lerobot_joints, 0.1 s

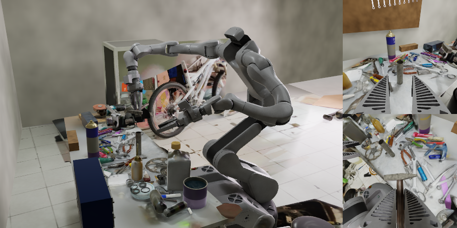R joints 33 -56 -80 -82 46 -65 64, 556 -205 186, 3 50 -87, 72 -61 -32, 19. L joints 69 54 6 -145 -59 37 26, 510 103 167, 82 -37 -44, -42 -91 -1, 59. Camera 1030 1679 855, -33 -88 -34, -94 35 0
{"right_j1.pos": 33.4, "right_j2.pos": -56.2, "right_j3.pos": -80.1, "right_j4.pos": -82.2, "right_j5.pos": 45.6, "right_j6.pos": -65.3, "right_j7.pos": 64.5, "right_grip.pos": 16, "left_j1.pos": 69.0, "left_j2.pos": 54.3, "left_j3.pos": 5.7, "left_j4.pos": -145.1, "left_j5.pos": -59.2, "left_j6.pos": 37.0, "left_j7.pos": 25.9, "left_grip.pos": 49}

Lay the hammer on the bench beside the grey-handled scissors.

{"right_j1.pos": 33.5, "right_j2.pos": -52.8, "right_j3.pos": -80.9, "right_j4.pos": -81.2, "right_j5.pos": 44.7, "right_j6.pos": -64.1, "right_j7.pos": 65.3, "right_grip.pos": 2, "left_j1.pos": 69.0, "left_j2.pos": 54.3, "left_j3.pos": 5.7, "left_j4.pos": -145.1, "left_j5.pos": -59.2, "left_j6.pos": 37.0, "left_j7.pos": 25.9, "left_grip.pos": 50}
